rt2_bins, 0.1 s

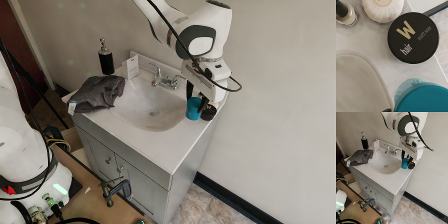R 478 -250 103, 0 1 -100, -46 -89 -1, 65. Camera -31 -419 548, 63 35 -69, 54 -84 7

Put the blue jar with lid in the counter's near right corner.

0 128 128 128 128 128 128 178
